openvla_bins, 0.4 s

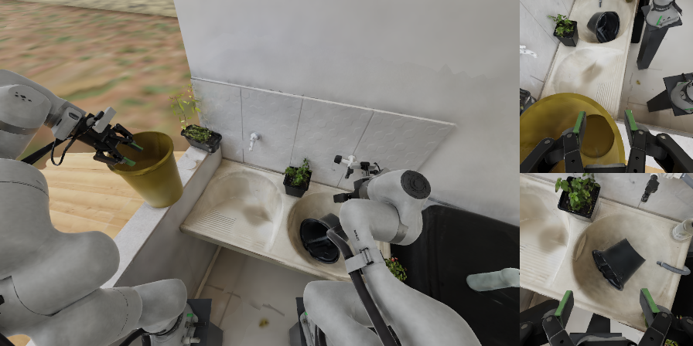R 339 103 803, -3 23 97, 100 -2 4, 91. L -421 -58 712, 62 48 62, -9 83 -55, 57. Camera 1072, 0 -66 -75

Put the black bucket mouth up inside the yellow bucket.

149 136 115 129 123 121 255 166 129 135 110 121 114 158
